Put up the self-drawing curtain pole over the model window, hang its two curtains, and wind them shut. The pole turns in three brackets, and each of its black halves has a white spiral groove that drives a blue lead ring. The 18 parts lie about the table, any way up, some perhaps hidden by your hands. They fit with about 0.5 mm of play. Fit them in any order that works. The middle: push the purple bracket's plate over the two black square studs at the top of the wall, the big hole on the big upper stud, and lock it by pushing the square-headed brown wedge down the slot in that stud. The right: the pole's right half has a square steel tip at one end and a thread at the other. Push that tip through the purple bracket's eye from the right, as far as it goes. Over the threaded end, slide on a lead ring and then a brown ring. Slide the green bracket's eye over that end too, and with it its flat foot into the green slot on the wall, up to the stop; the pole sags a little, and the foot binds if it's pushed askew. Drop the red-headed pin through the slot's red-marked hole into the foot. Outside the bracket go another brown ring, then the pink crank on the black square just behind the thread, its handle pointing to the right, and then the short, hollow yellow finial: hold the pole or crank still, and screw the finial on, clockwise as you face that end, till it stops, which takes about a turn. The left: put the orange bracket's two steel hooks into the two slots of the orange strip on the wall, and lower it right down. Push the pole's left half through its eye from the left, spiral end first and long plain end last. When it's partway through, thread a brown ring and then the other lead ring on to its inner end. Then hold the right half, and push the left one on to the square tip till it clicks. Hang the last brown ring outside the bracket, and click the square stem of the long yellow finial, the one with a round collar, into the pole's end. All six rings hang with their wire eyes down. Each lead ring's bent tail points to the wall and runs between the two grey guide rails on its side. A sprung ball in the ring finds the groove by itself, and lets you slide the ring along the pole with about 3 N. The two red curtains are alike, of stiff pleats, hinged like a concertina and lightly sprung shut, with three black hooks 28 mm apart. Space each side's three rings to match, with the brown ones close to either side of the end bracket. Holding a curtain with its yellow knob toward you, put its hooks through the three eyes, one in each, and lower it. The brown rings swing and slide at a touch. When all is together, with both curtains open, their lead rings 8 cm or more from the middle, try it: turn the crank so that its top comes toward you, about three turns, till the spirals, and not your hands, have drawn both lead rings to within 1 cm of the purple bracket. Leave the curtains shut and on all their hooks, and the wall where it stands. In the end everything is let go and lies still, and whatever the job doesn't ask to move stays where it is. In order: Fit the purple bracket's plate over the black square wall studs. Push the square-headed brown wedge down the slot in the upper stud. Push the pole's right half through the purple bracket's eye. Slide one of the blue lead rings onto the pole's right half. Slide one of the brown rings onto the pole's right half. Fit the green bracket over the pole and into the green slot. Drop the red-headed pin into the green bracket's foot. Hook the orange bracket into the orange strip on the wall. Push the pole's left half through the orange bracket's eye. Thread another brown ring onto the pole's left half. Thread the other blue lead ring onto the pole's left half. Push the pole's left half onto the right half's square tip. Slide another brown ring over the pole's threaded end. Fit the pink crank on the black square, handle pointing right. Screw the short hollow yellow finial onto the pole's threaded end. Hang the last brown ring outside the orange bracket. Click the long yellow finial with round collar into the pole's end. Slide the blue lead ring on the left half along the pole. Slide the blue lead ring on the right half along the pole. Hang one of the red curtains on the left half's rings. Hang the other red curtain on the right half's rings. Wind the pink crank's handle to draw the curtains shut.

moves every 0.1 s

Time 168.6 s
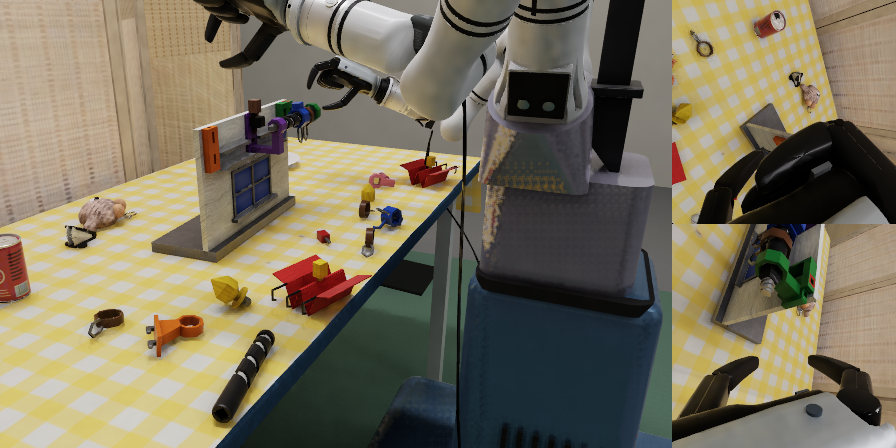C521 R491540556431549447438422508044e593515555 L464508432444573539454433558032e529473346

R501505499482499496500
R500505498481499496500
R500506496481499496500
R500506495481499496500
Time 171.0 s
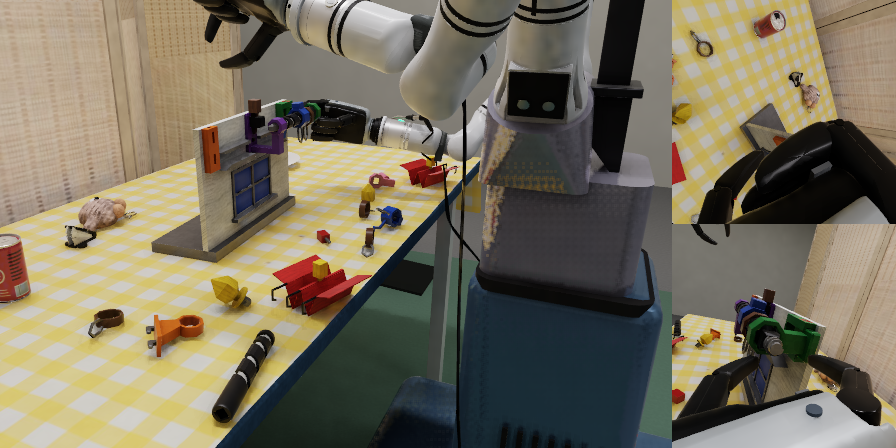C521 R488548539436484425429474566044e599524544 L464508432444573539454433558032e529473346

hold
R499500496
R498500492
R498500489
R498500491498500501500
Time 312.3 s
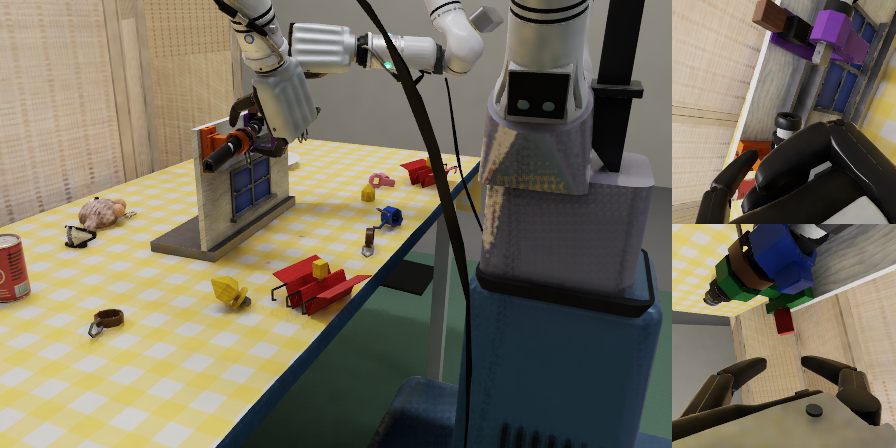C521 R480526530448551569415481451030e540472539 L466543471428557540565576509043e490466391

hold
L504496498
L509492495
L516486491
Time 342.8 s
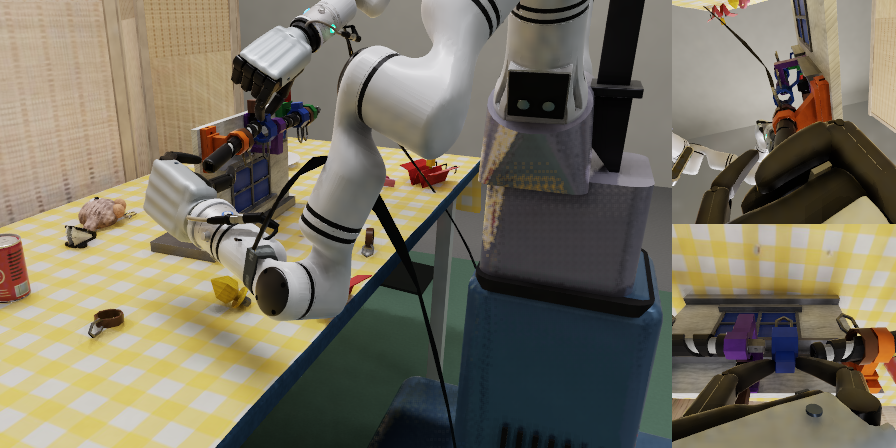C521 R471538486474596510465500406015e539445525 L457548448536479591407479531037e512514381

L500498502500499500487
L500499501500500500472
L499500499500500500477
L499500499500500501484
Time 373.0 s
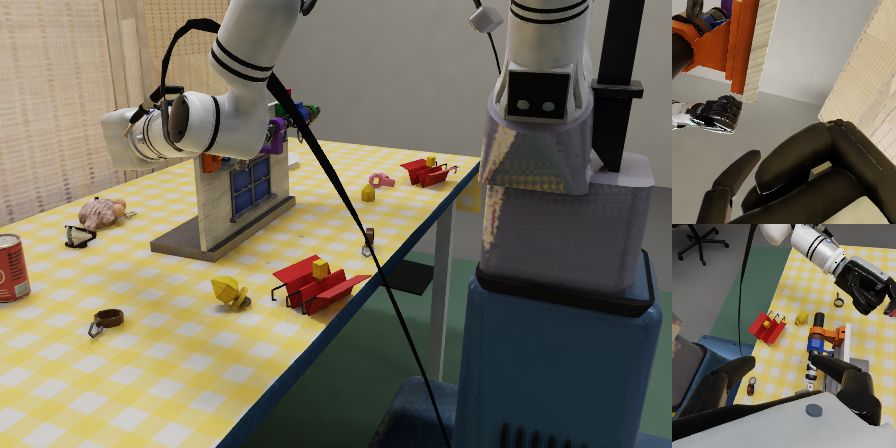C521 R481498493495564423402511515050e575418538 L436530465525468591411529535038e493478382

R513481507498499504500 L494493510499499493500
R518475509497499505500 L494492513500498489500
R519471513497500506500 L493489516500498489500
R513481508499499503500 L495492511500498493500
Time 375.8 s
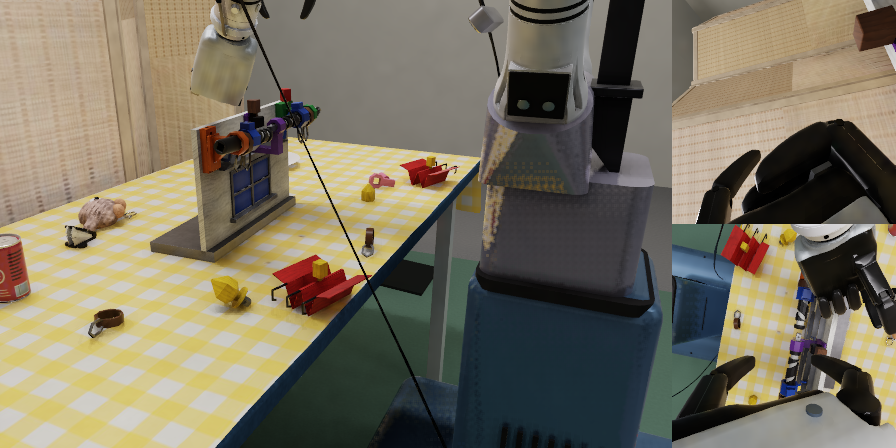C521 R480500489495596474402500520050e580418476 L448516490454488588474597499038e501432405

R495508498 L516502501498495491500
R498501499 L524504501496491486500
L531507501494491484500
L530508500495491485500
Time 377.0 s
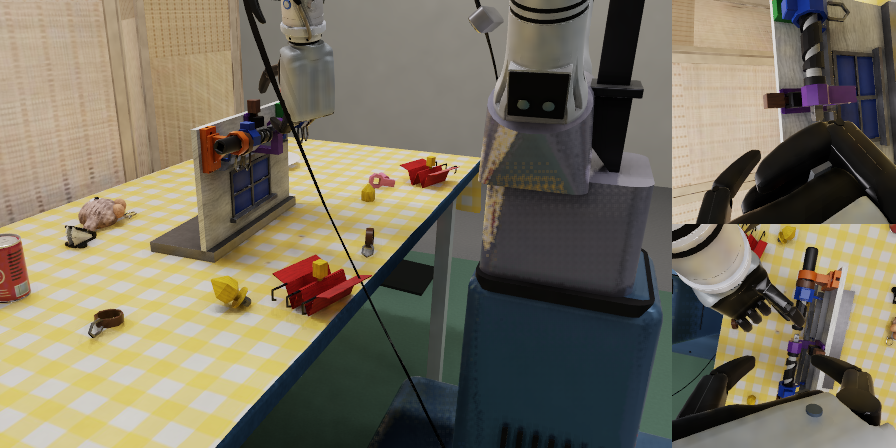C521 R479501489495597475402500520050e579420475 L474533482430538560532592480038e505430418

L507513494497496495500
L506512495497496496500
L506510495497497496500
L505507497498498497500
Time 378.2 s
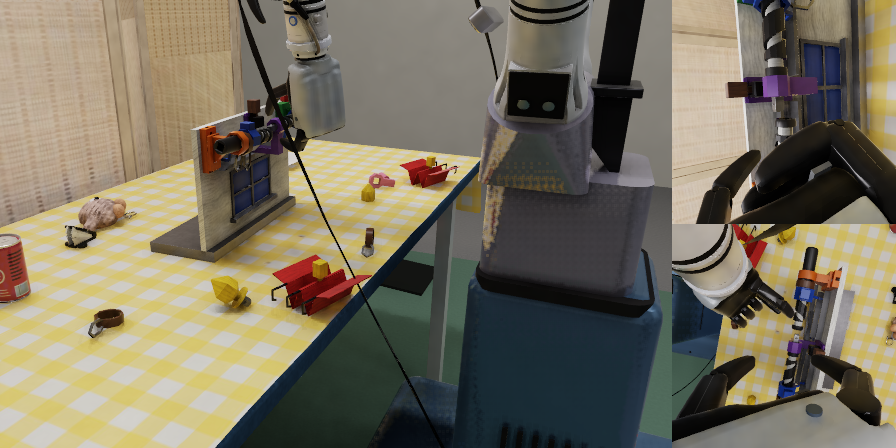C521 R479501489495597475402500520050e579420475 L477540479428548551542588477038e502434420

L502501500
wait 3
L495504504
L490507507501501499500
L492506505
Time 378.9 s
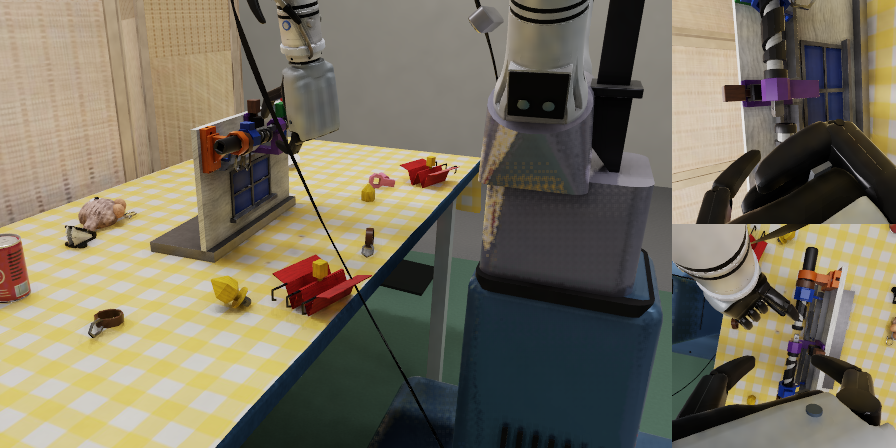C521 R479501489495597475402500520050e579420475 L475542481429548552542588477038e501436421

L495505503
L495505505
L495505505
L496504504
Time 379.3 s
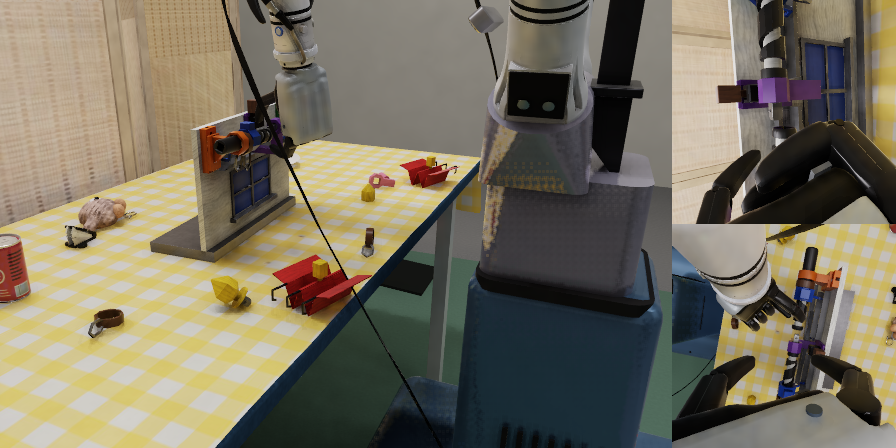C521 R479501489495597475402500520050e579420475 L472544482429548552543588477038e499439422

L497503504
L496503504
L497503503
L498503502500500500489
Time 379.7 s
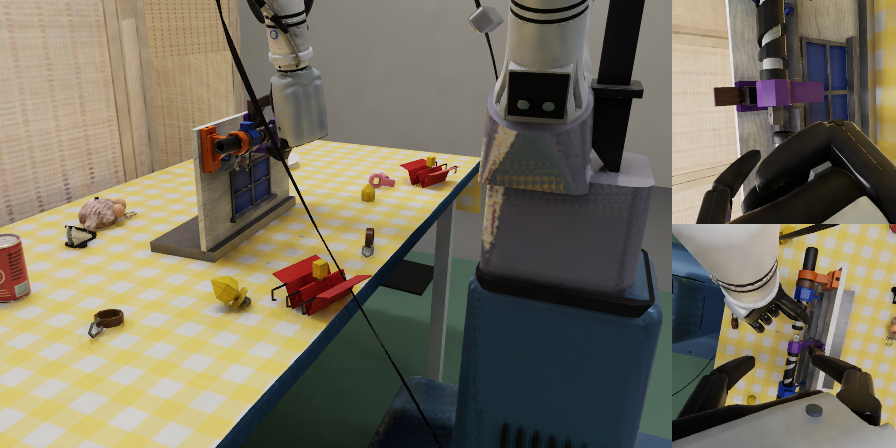C521 R479501489495597475402500520050e579420475 L471545484429548552543588477035e499441423

L499502502500500500489
L499501501500500500472
L499500500500500500476
L500500500500500500484
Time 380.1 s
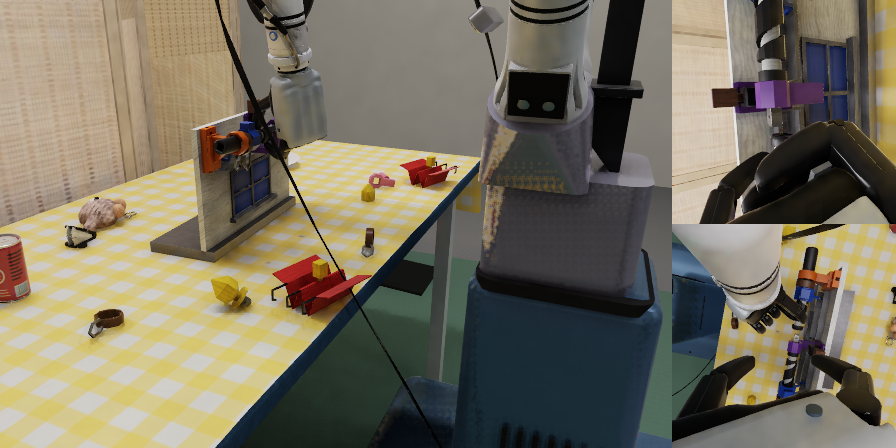C521 R479501489495597475402500520050e579420475 L470545484429548552543588478022e498441423

L500500500500500500484
L500500500500500500484
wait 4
L500499500502500499490
L500497500504500498490
L500496500505500498490
L500496500505500498490
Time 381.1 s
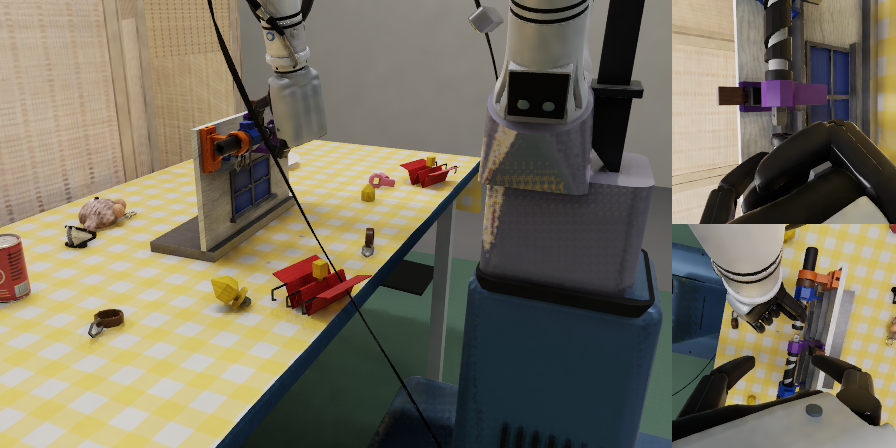C521 R479501489495597475402500520050e579420475 L470544484431547555544588481022e497441421

L500498500503500499490
hold
hold
hold
R515483507503496501500
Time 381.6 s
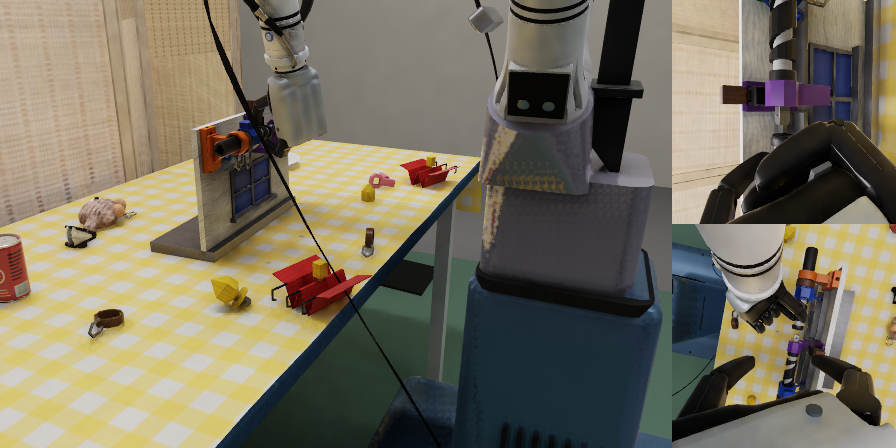C521 R480500490495597476402500518050e581418476 L470544484431546555545588483022e497441419

R530465513507492502500
R535456515508490505500
R536459516508489505500
R535461519508487505500
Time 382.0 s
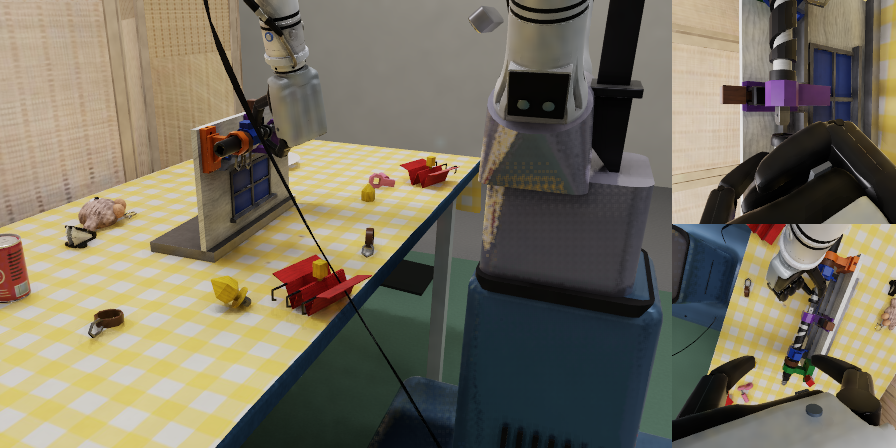C521 R494483496492599488400493502050e600411489 L470544484431546556545588483022e497441419

R533463520508485506500
R526472519507485506496
R520478517507485506500
R511486515508484506500
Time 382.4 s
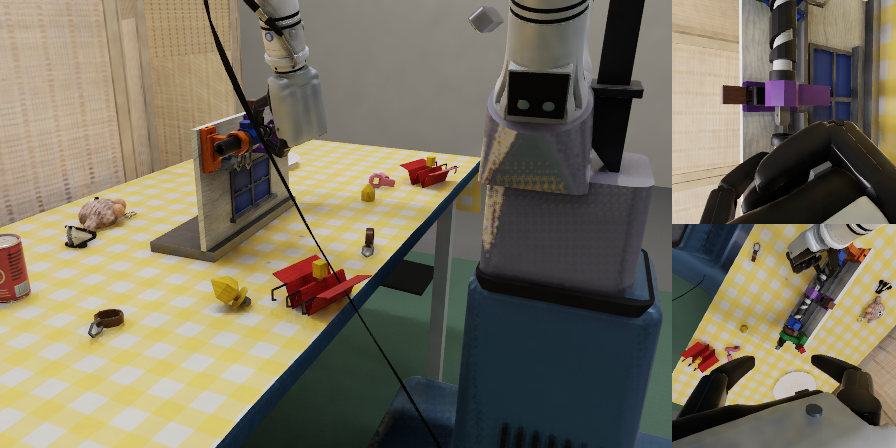C521 R504471504484599499404485478050e617411512 L470544484431546556545588483022e497441419

R504492513508484506500
R496500509509485505500
R490505507510486505500
R486509502511486505495
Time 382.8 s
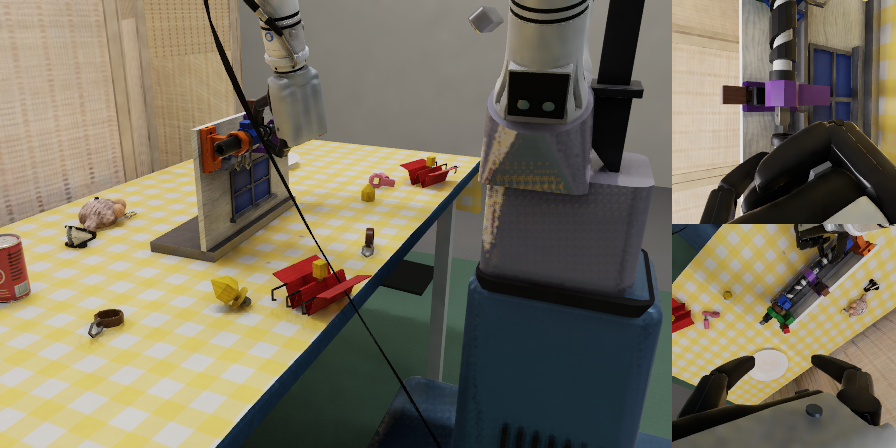C521 R502470508475596510412482455050e616415532 L470544484431546556545588483022e497441419

R483513500512487505495
R483516498513487505500
R484518497514486505500
R486519496515485505500
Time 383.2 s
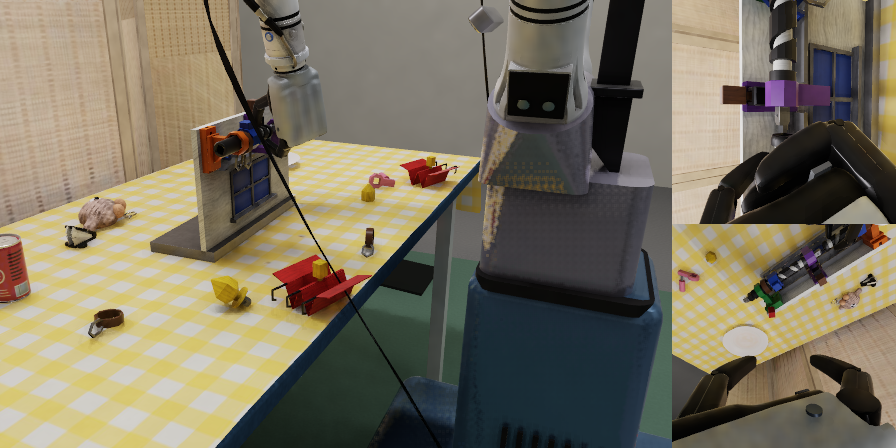C521 R495477508466591523423487437048e605416540 L470544484431546556545588483022e497441419

R487519495515485506500
R488519494514486505495
R490521495513488504495
R491521495514488504500
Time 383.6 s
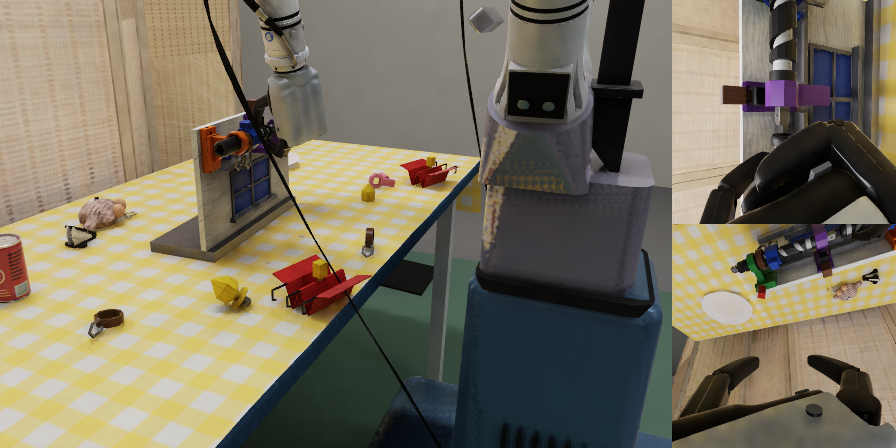C521 R490485507454582535438498422043e595419545 L470544484431546556545588483022e497441419

R493521493514488504500
R493520493514488504500
R494521494514489503500
R494520494515489502500
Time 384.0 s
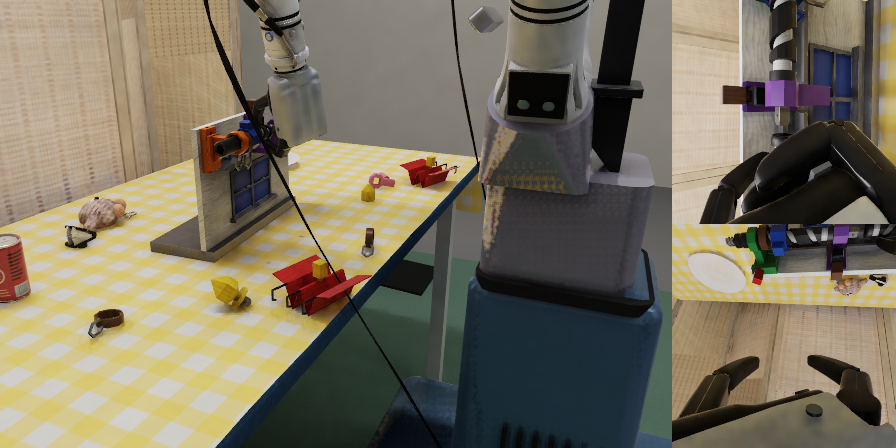C521 R487494505443570543451514414043e586421548 L470544484431546556545588483022e497441419

R495520494515489501500
R496520496516488501500
R497521496516489501500
R497519497517489501500e483501495
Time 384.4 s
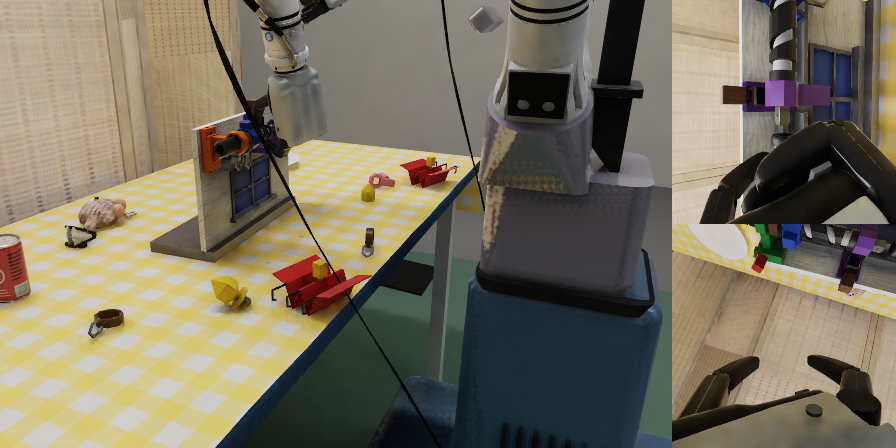C521 R485501504435558549464534413043e579424548 L470544484431546556545588483022e497441419

R499520496515490499500
R498519498517488500500
R499519498517488500500
R499518498516488500500
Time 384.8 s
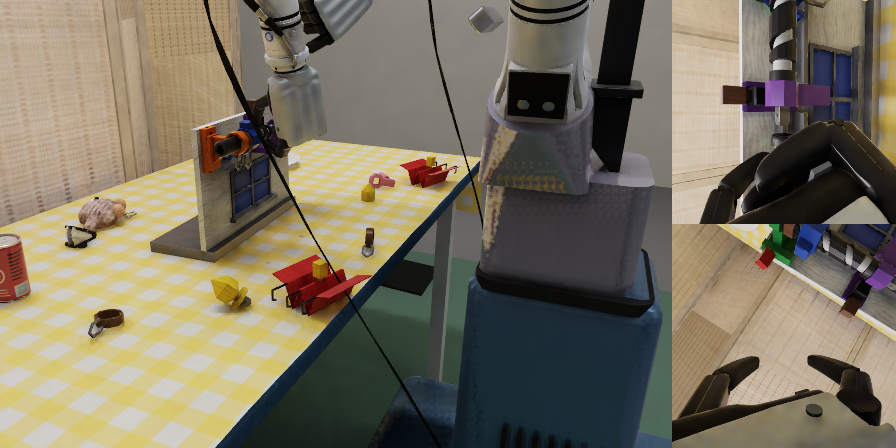C521 R485509504427546551478554419043e574425548 L470544484431546556545588483022e497441419

R500518498516488500500
R501518498516488499500
R501518499516488499500
R502519500516487498500
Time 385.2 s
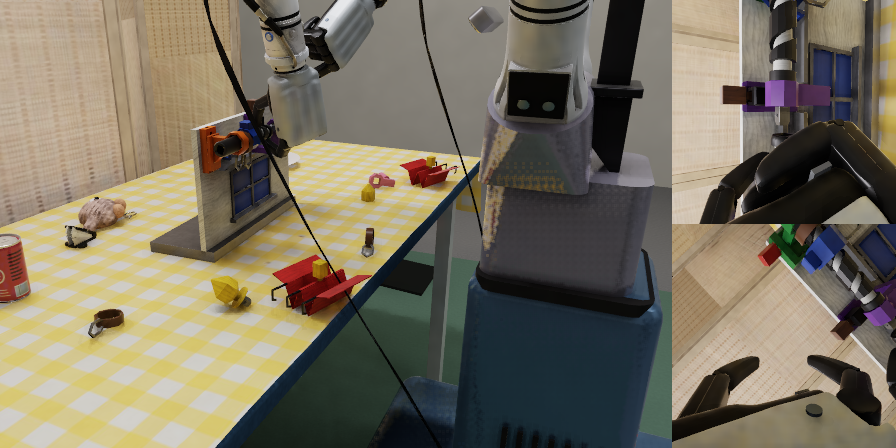C521 R485516504418533547490572432043e568426544 L470544484431546556545588483022e497441419

R503520501516487498500e483484462
R504520501514488497500e482479449
R503518502516485498500
R504521503517485499500e486502483
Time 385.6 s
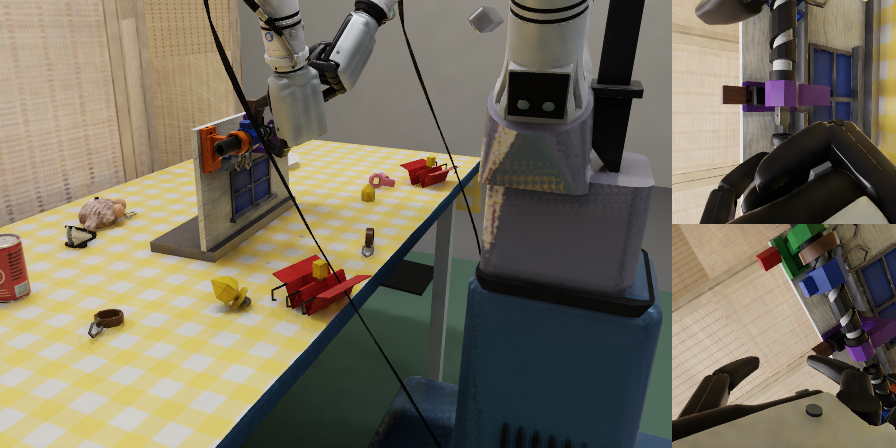C521 R486524505412526539503586448043e561421529 L470544484431546556545588483022e497441419

R504521502515486499500e486506491
R505522503514486498500
R505521503515485498500
R505520502513487498500
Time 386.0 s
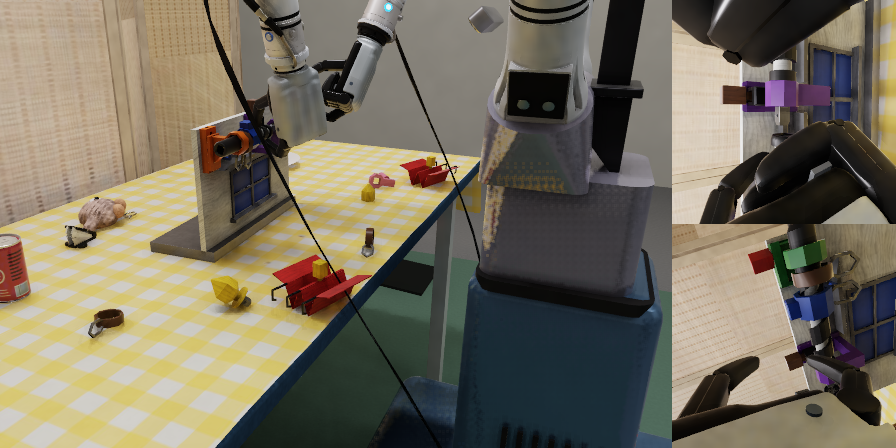C521 R488533507406522526513594469043e556423525 L470544484431546556545588483021e497441419

R504517501510488498500
R503514502508491498500
R502508500505494499500
R502507499504495499500
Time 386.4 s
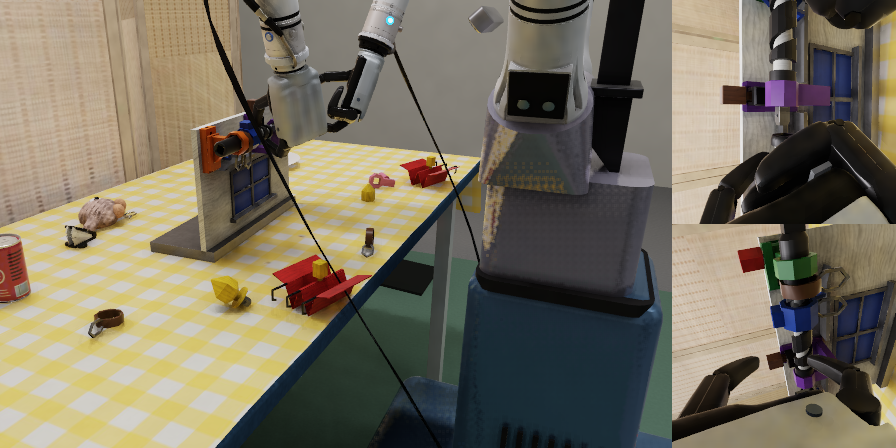C521 R489537508404521518518596480043e553425521 L470544484431546556545588483021e497441419

R502507500504495499500
R502508500505494499500
R502508500505494499500
R502508500505494499500
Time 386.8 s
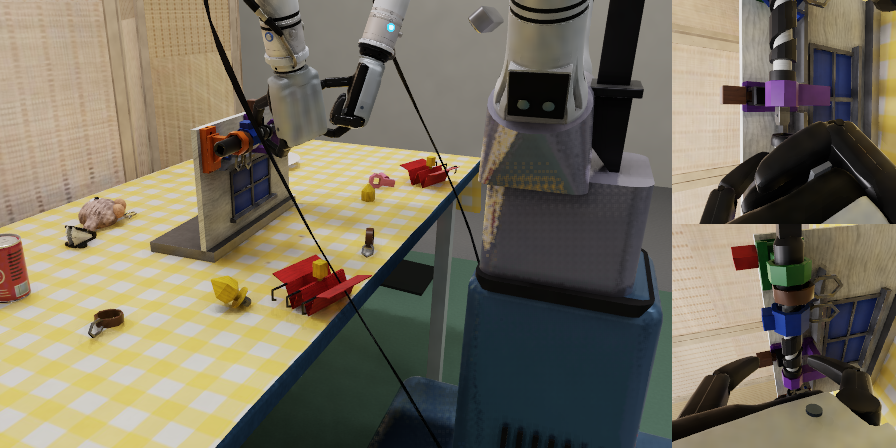C521 R490540508403521512520597487043e551426519 L470544484431546556545588483021e497441419

R502507501504495499500
R501504500502497499500
R501502498
R501501497
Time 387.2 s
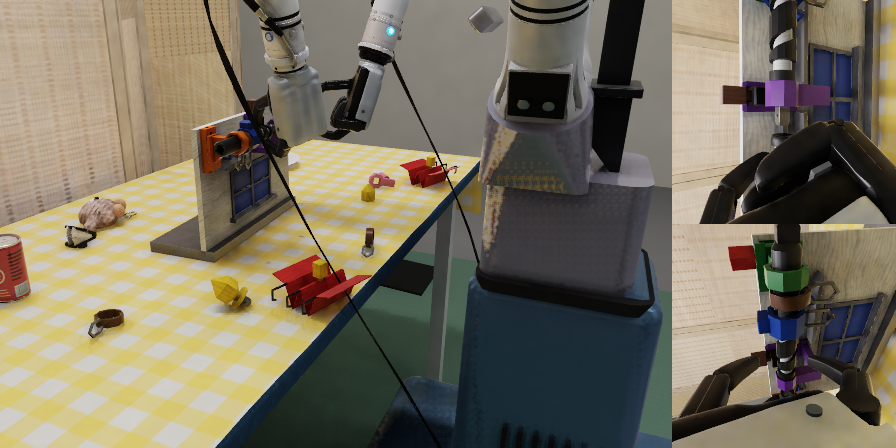C521 R490541509403522510521597491043e550427517 L470544484431546556545588483021e497441419

R501501497
R501501497
R501501498
R501501498
R501501498
R501501499
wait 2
R493503500
R487504501
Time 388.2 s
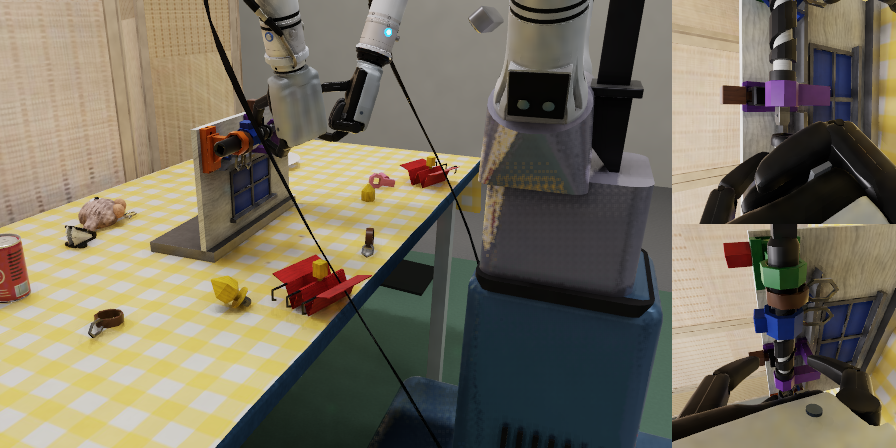C521 R488542509403522510521597491043e549428516 L470544484431546556545588483021e497441419

R489503501
R491502500
R491502500
R491502501
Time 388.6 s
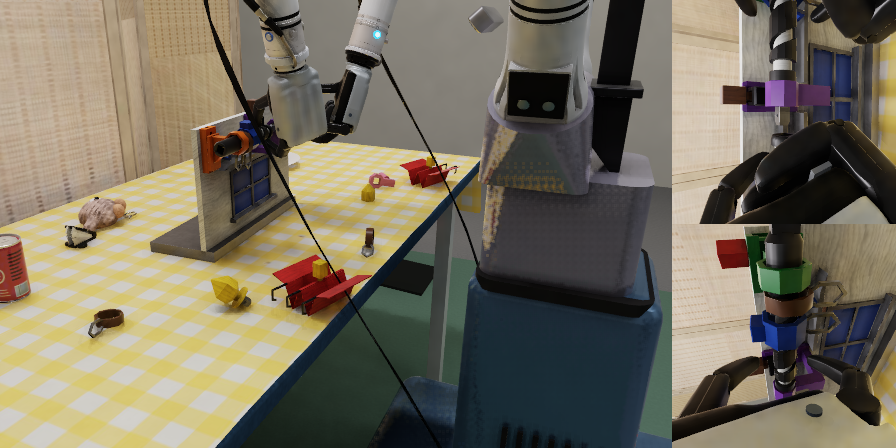C521 R484543509403522509521597491043e547430513 L470544484431546556545588483021e497441419

R494502500
R494502500
R493502500
R495501500
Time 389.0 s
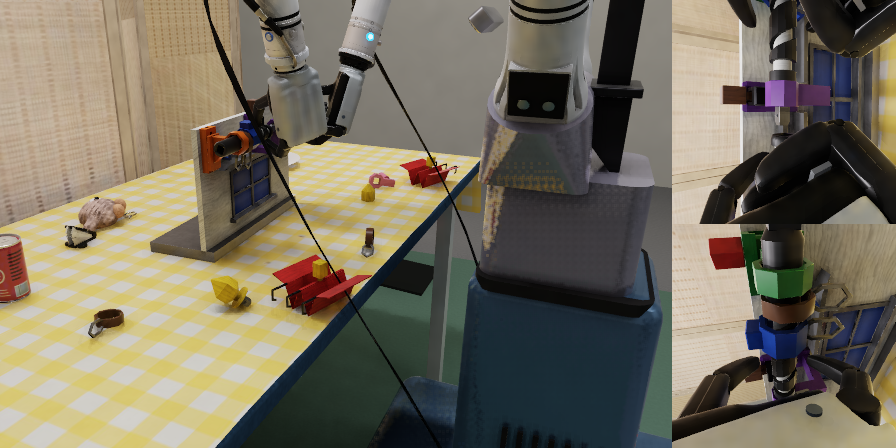C521 R481544509403522509521597491042e546431512 L470544484431546556545588483021e497441419

R497501500500500500484
R497501500500500500484
R498501500500500500471
R499500500500500500476
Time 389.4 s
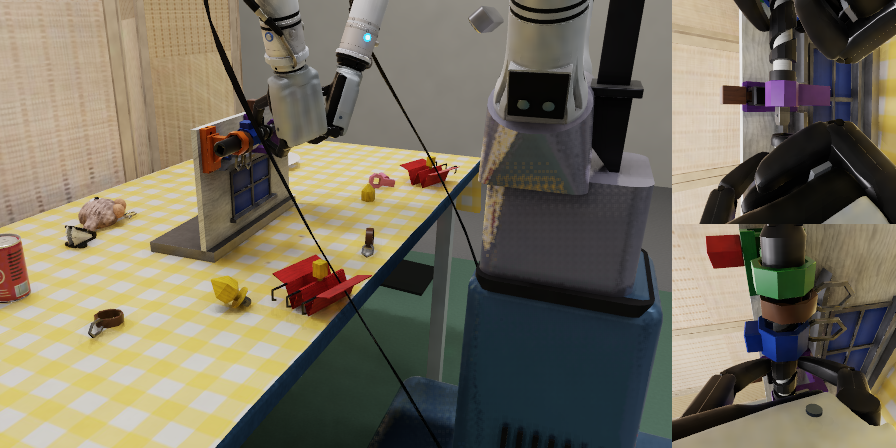C521 R480544509403522509521597491021e545432511 L470544484431546556545588483021e497441419

R500500500500500500483
R500500500500500500483
R500500500500500500483
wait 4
R500500500500500497490 L501500502501500503490
R500500500499500494490 L501500504503500507490
R500500500498499493490 L502500505503501508490
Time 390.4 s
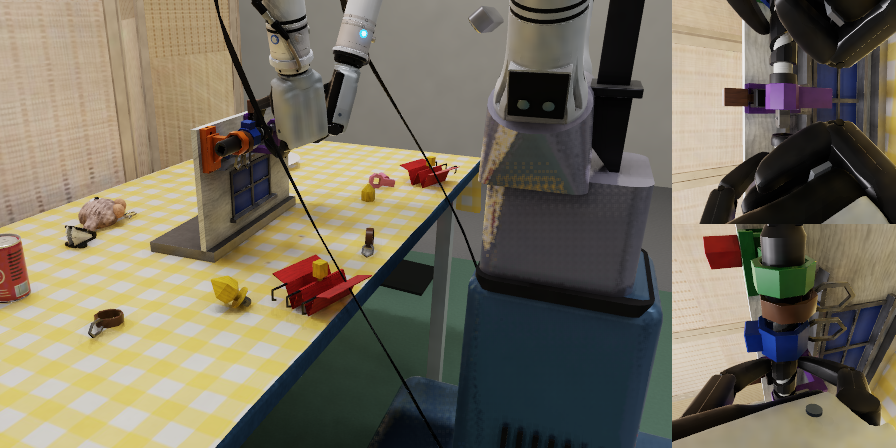C521 R480544509404527510526596489021e545432508 L470544485428541556540591485021e498440419

R500500500498499494490 L503500506503501508490
R500500500501499499490 L502499505501501502490
R500500500502499504490 L502499503499501496490
R500500500503500507490 L500500502498499493490
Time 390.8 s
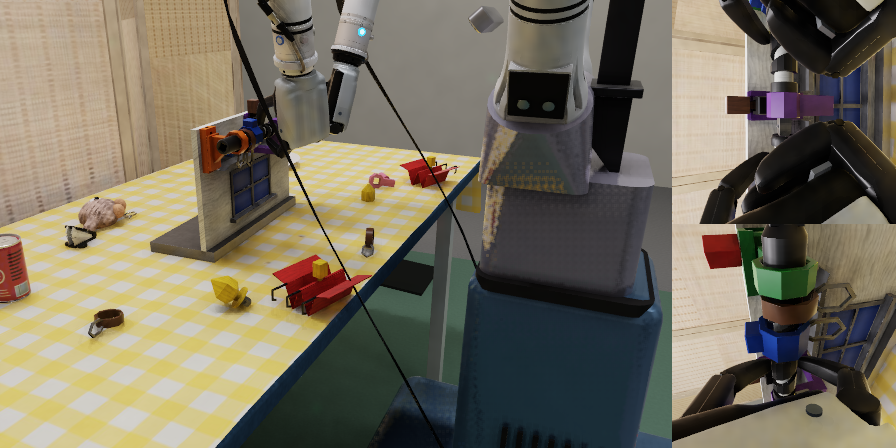C521 R480544509404527508526596490021e545433508 L471544486428540557539591485021e498439420

R500500500502501507490 L501501501497499493490
R500500500502501507490 L501501501497500493490
R500500500502501507490 L501501502498500493490
R500500500502501507490 L501501502498500493490
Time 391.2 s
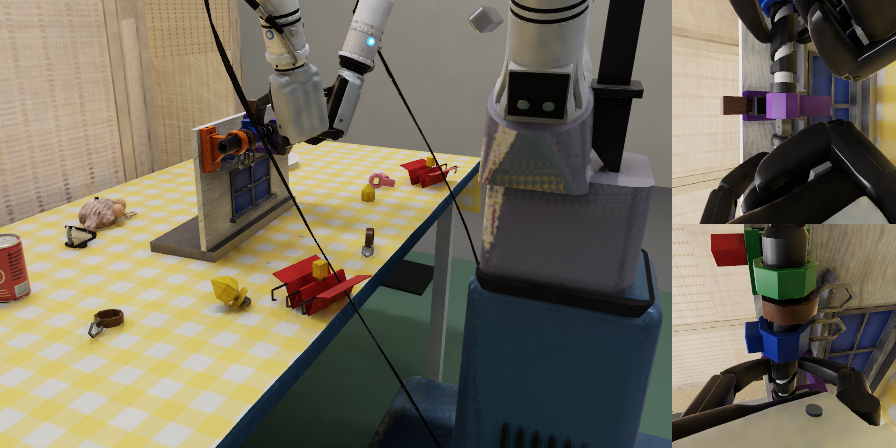C521 R480544509402516509516599494021e545432515 L471544486432549555547586482021e497443421

R500500500502501506490 L501501502498500493490
R500500500500501501490e500500501 L502501503500500499490
R500500500498500496490 L502501503502500504490
R500500499497500493490 L502500504503500506490
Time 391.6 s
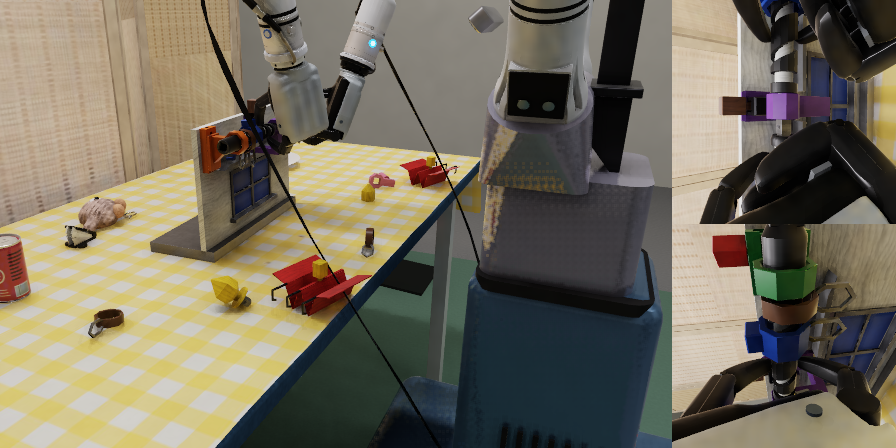C521 R480544509402517510516598493021e545432516 L471544486432549555547586482021e497443421

R500500499498500493490 L502500504503500507490
R500500499498499493490 L502500504503501507490
R499500499498499493490 L502501504503501507490e502495498
R499500498498498494490 L503501504503501507490
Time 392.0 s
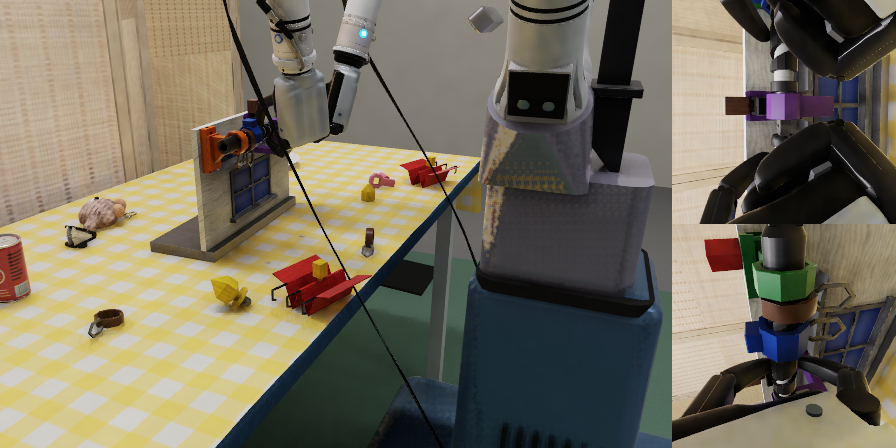C521 R480544510404527510526596489021e545433506 L471544486427540556539591485021e498440420

R499500498498498494490 L503500505503502507490
R499500498500499499490 L503500506501501501490
R499500497502499505490 L503499506499501496490
R499500497502500507490 L503499507499501493490
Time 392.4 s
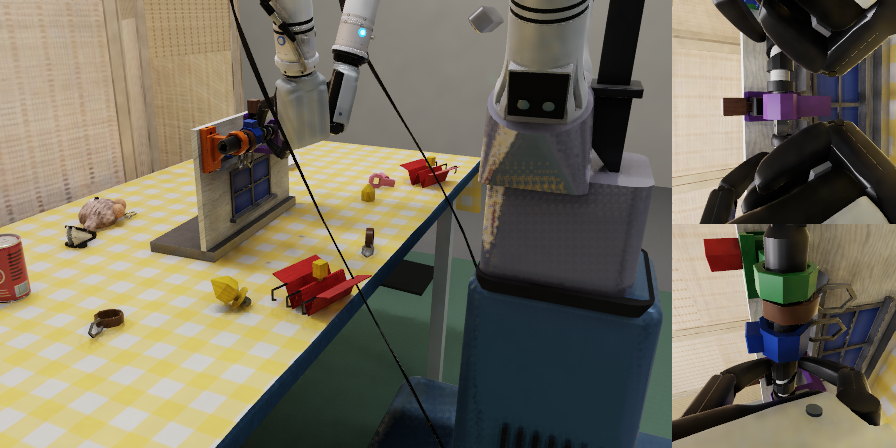C521 R480544510404527509526596491021e544433505 L471544486428541556539591484021e498440421

R499500497502500507490 L503499507499500493490
R499500497500500501490 L504499509499500493490
R499500496497501495490 L504498511500500493490
R499499496500499502490 L505498512503501501490
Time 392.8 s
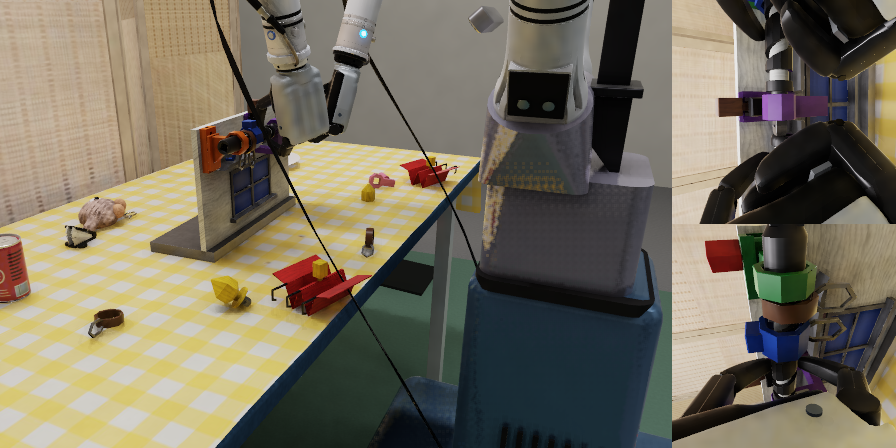C521 R480544510404525510524597491021e545433506 L471545486431548554545587481021e497443422

R499499495504498511490 L505498513506501509490
R499500495502501508490 L505497513506501507490
R499500495 L506497513504502502490
R499499495 L506497512503502500490
